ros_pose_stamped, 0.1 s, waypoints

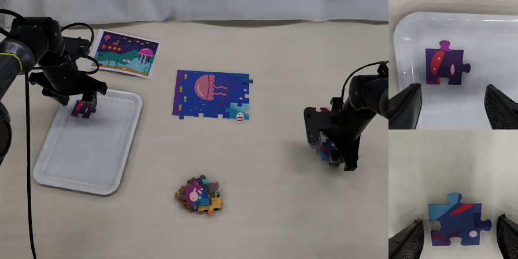R 354 -307 14, -1 -2 -100, 100 0 -1, 64. L 444 266 59, 2 -3 -100, -17 -98 3, 62. Camera 4 -1 754, 47 0 -88, 1 -100 0
right_pose: {position: {x: 0.3544, y: -0.3071, z: 0.0142}, orientation: {x: 0.707, y: 0.707, z: -0.011, w: 0.005}}
right_gripper: {position: 0.0644}
left_pose: {position: {x: 0.4439, y: 0.2656, z: 0.0586}, orientation: {x: 0.996, y: -0.087, z: 0.011, w: 0.016}}
left_gripper: {position: 0.0619}

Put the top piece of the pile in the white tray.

right_pose: {position: {x: 0.3529, y: -0.3062, z: 0.0462}, orientation: {x: 0.707, y: 0.707, z: -0.009, w: 0.008}}
right_gripper: {position: 0.0630}
left_pose: {position: {x: 0.3684, y: 0.1689, z: 0.0562}, orientation: {x: 0.999, y: -0.031, z: 0.012, w: 0.013}}
left_gripper: {position: 0.0617}
